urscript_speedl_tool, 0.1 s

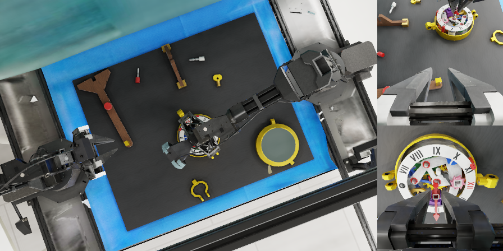R 30 1273 67, -1 100 3, -64 -3 77, 11. L -230 1159 31, 76 58 29, 36 -1 -93, 22. Camera 1361, 0 100 8, 100 0 0

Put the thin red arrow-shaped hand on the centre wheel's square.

speedl(in_tool([-0.006, -0.001, 0.008, 0.00, 0.00, 0.00]), a=5) # right
rq_move(255) # right
speedl(in_tool([0.000, 0.000, 0.000, 0.00, 0.00, 0.00]), a=5) # left
rq_move(153) # left
